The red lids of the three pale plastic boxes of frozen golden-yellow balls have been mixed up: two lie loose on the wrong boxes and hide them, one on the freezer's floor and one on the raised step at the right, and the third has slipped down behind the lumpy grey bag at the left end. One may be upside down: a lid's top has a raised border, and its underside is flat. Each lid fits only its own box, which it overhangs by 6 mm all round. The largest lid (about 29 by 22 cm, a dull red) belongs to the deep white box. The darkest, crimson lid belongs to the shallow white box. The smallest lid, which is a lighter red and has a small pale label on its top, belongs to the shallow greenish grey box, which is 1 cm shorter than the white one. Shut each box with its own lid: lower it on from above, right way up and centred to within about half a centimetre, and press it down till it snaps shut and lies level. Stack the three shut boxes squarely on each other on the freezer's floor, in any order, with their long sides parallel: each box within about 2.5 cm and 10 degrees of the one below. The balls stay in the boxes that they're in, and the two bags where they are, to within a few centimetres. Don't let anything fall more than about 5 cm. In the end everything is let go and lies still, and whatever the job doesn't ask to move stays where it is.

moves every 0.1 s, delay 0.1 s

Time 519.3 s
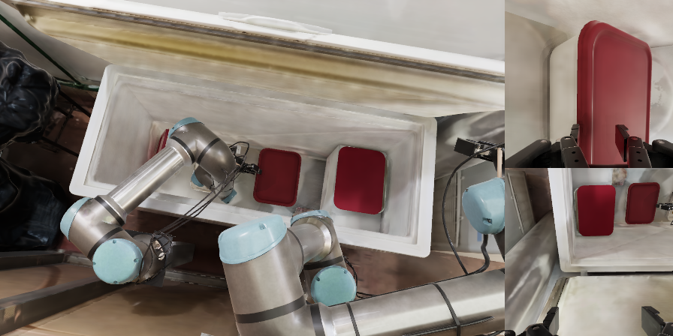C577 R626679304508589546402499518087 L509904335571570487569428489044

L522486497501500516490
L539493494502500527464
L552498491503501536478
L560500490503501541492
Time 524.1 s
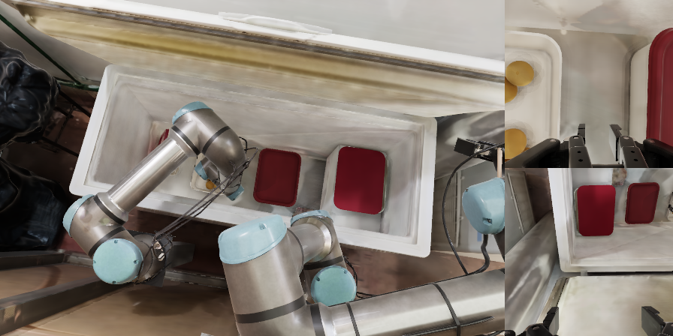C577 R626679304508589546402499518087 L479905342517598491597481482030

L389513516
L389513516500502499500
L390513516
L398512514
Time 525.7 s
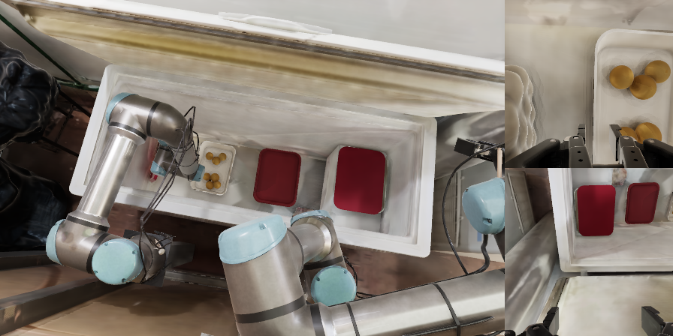C577 R626679304508589546402499518087 L425911352518598491596481479030

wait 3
L503506501500500499500
L504512501
L507523501499500498500
L508531500
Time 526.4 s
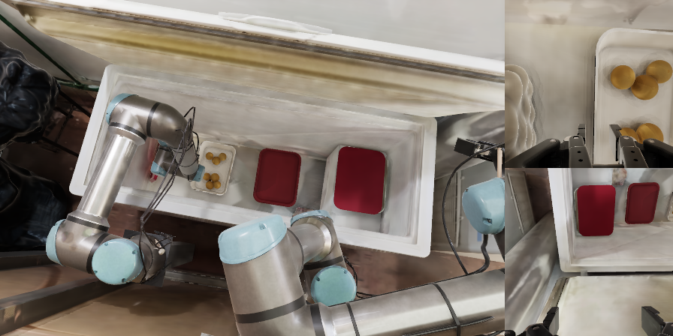C577 R626679304508589546402499518087 L425913352518598491596480479030

L509536499
L510539498
L509538497
L509536497
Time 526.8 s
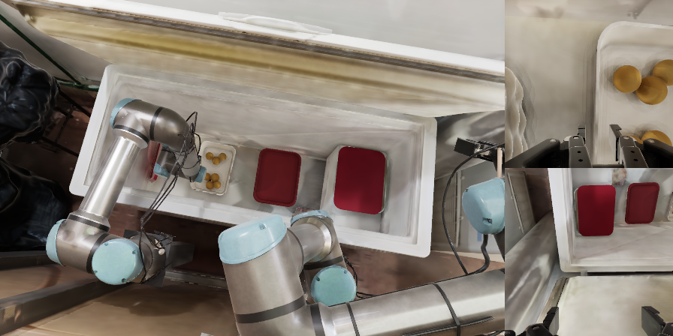C577 R626679304508589546402499518087 L427921352519598490596479479030

L508532497
L507529497
L505520497500500500470
L504512498500500500470
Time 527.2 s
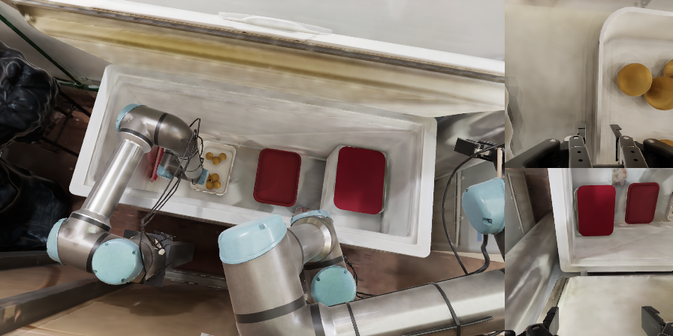C577 R626679304508589546402499518087 L429929351519598490596479479030

L502506499500500500470
L502502499
L501501500500501500478
L501500500500501500492
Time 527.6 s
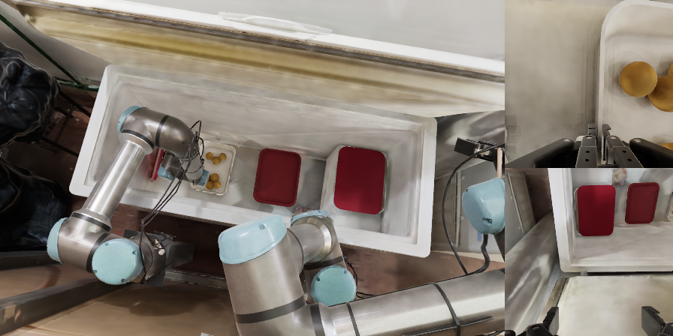C577 R626679304508589546402499518087 L429930351519598490596479480005

L501500500500501500495
L501500500500500500495
L503495500500500496495
L504490499499500493495
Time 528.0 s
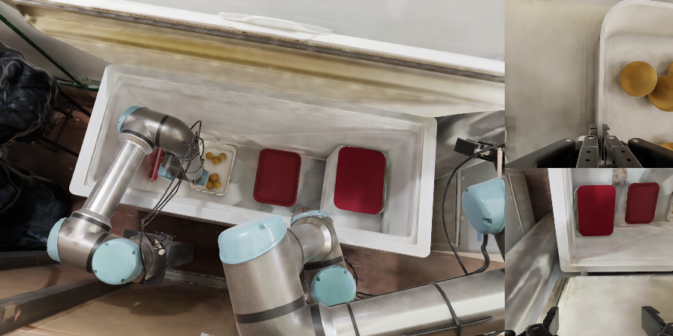C577 R626679304508589546402499518087 L429930351519598490596479479005

L506485499498500491495
L506480500498500489495
L509472501499500492495
L513465500499500494494
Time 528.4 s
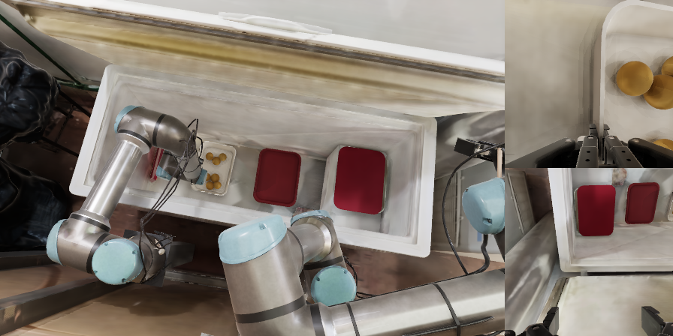C577 R626679304508589546402499518087 L430927350526596489594472480005

L526454498500500496494
L538445496
L555438493
L567433491
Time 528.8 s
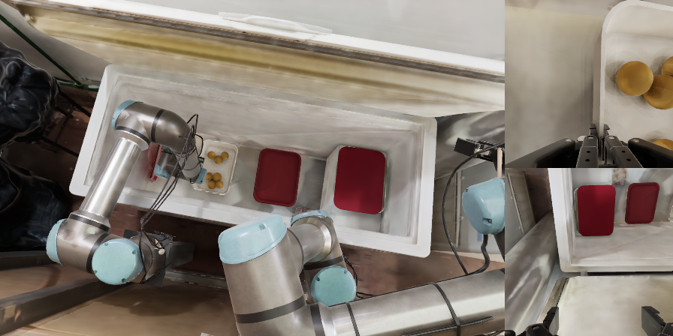C577 R626679304508589546402499518087 L436917349529595488593469480005

L579436488
L588440486500499500494
L596453485
L601464483
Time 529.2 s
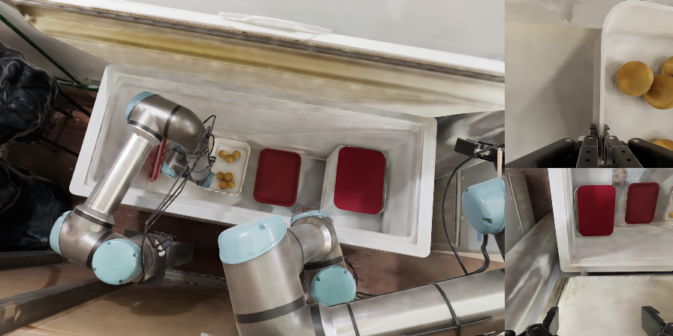C577 R626679304508589546402499518087 L455902345529595488593469480005

L605476483500498499494
L608484482
L609489482501498499494
L610492482501498499494
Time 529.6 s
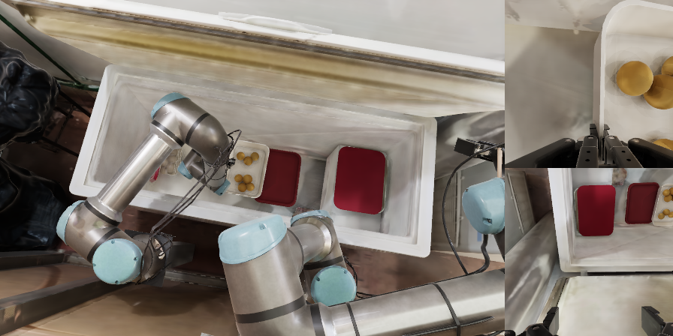C577 R626679304508589546402499518087 L479897340529595488593469482005

L602493483501497499494
L594494485501497499494
L576495488500497499494
L560496491
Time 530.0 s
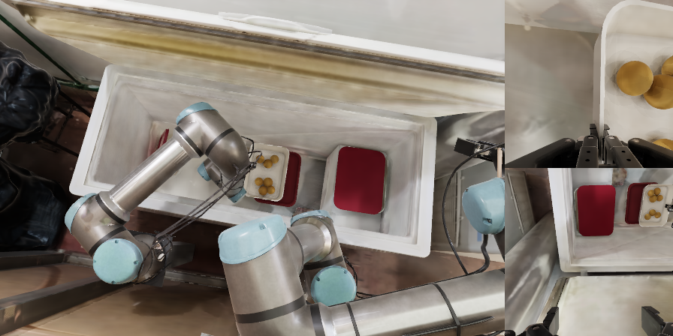C577 R626679304508589546402499518087 L502897336529595489594469484005

L541496494
L526497497
L516497498
L509497500
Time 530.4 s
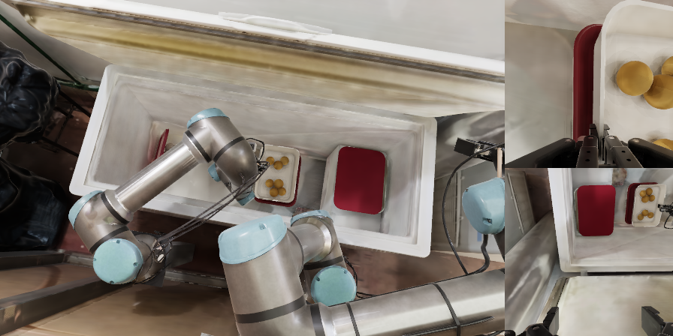C577 R626679304508589546402499518087 L511896334530595489594469485005

L506497500
L505497501
L504497501
L503497501
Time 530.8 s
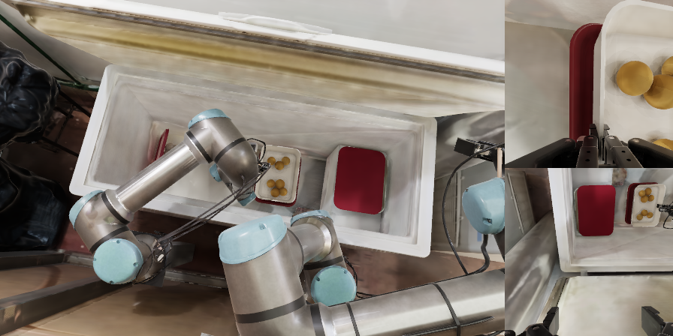C577 R626679304508589546402499518087 L512896334530595489594469485005

L502498501
hold
hold
hold
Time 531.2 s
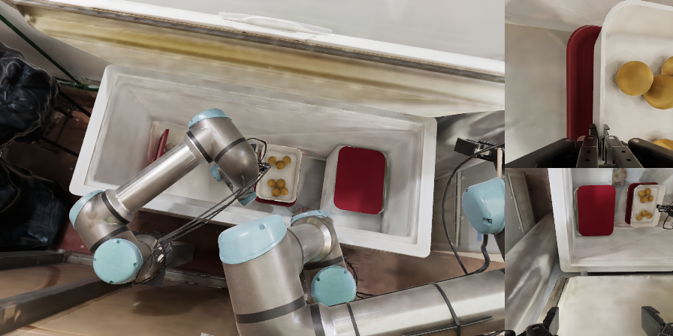C577 R626679304508589546402499518087 L513896334530595490594468485005

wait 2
L499506500500499501494
L499511500
L499517500
L498522499500500502494
L498521498
L498519498
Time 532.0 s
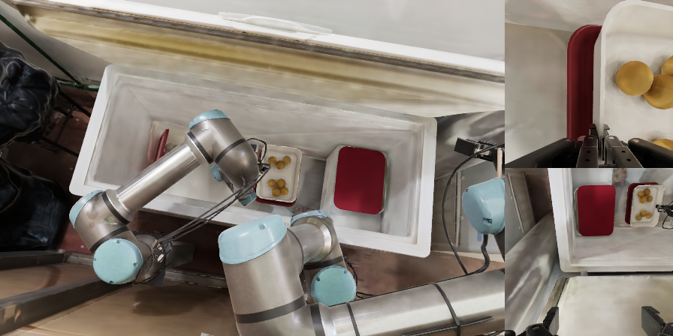C577 R626679304508589546402499518087 L513899334530595490594469485005

L498516498
L498514499
L498511499500500501524
L498508499500500501524
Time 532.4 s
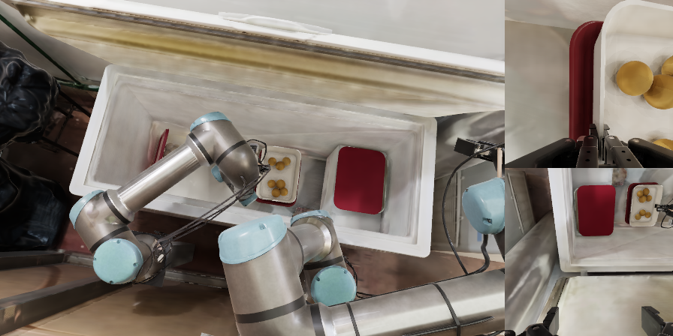C577 R626679304508589546402499518087 L513902334529595490594469485005

L498506499500500501524
L498504498500500501524
L498504498500500501520
L497504498500500501505
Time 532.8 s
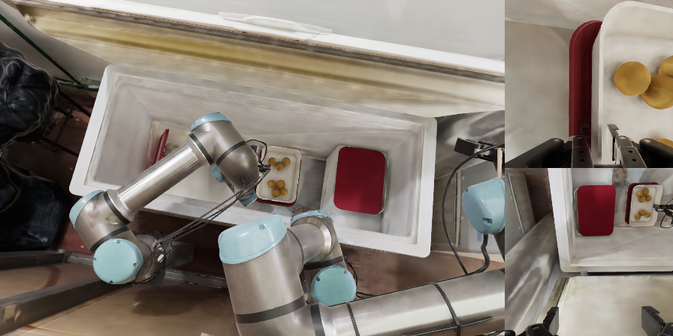C577 R626679304508589546402499518087 L513903334529595490594470485029

L498503498
L498502499
hold
hold
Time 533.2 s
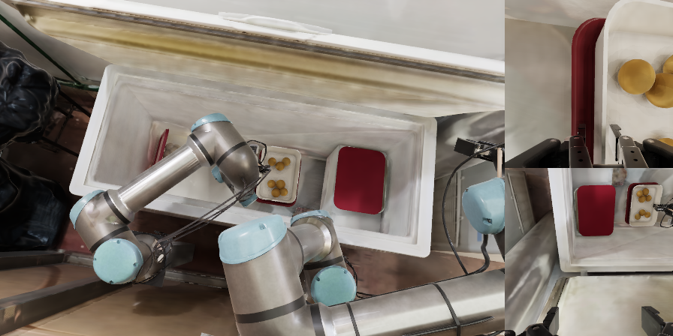C577 R626679304508589546402499518087 L512904334528595490594470485029

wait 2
L499492501
L496484502
L493471503
L491458506
L494459506501501500507
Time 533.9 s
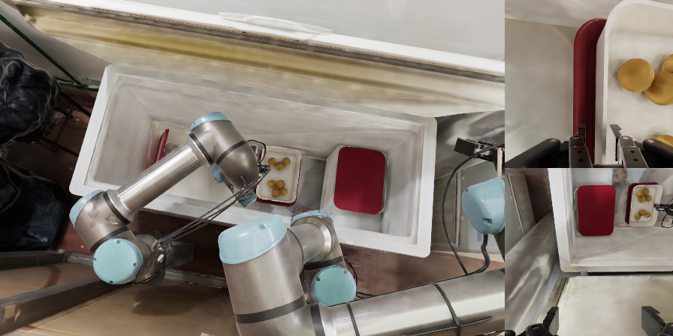C577 R626679304508589546402499518087 L511900334528595490594471485029

L497462506501503500507
L507467507503511503507
L515470508505519505507
L531468511508532509500
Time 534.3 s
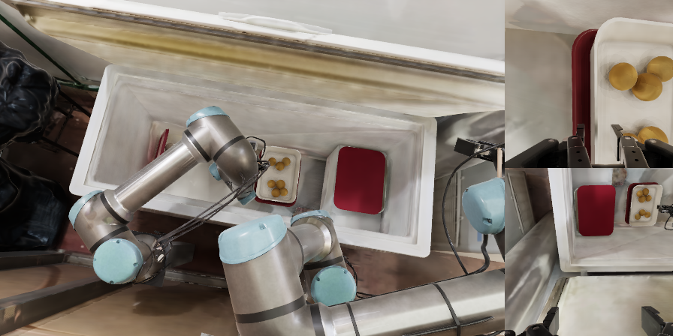C577 R626679304508589546402499518087 L511891336526596490594472480036

L545466512511543513500
L554463513513550515500
L560461513514554516500
L555465511513549514500
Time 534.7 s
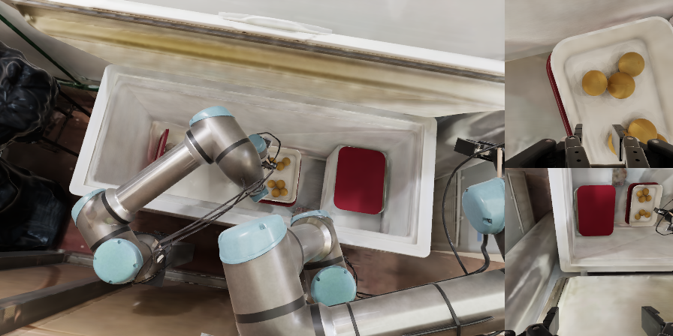C577 R626679304508589546402499518087 L521884338513599492583485446036

L548468508511542512500
L538475505508536508500
L530480504505532505500
L528481502503537503500
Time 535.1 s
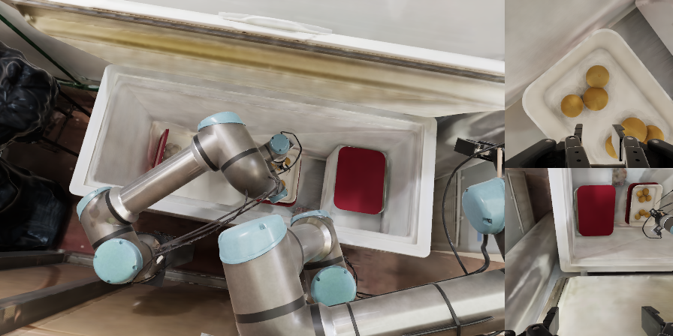C577 R626679304508589546402499518087 L531877340501600498560498420036

L529481501502543501500
L533479500501554500500
L537477499501563500500
L540475497501569499500
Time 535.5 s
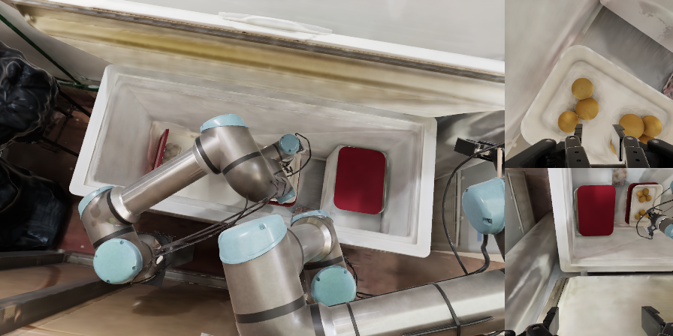C577 R626679304508589546402499518087 L538873339500600499525499403036

L542473496501573499500
L542472494501575499500
L542472492501576500500
L542472490502574498500
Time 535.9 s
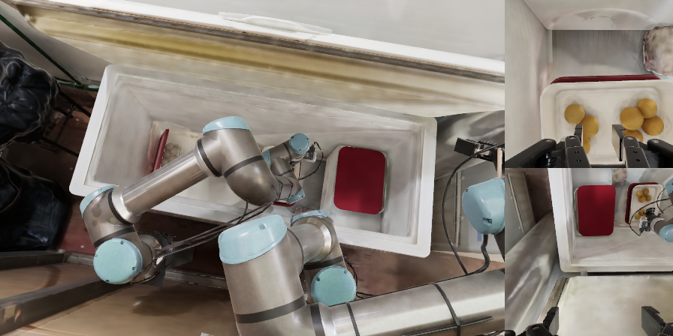C577 R626679304508589546402499518087 L547868338500600500465500406036

L542472489502573496500
L543473488507562485500
L543473487509553475500
L543472485511544465500
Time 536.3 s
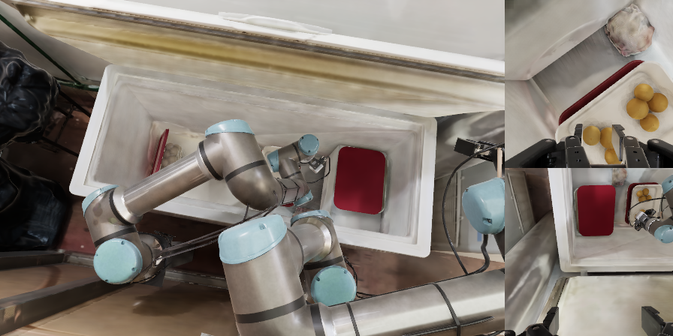C577 R626679304508589546402499518087 L557862335507600501420506440036

L542472483511539459500
L541471481511536455500
L538472480510534454500
L536472480510534453500
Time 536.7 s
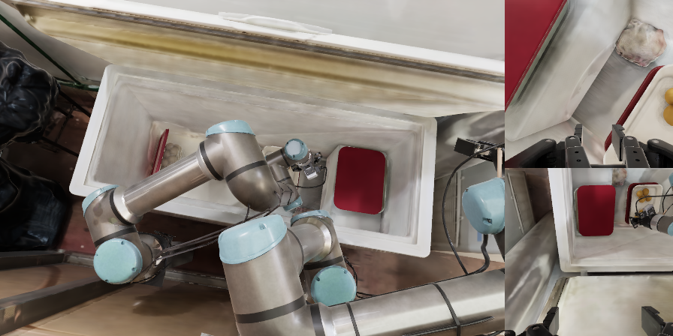C577 R626679304508589546402499518087 L568855331542591500413540470036

L536472479510533453500
L532474480510531457500
L530475481509528460500
L523480485507522468500
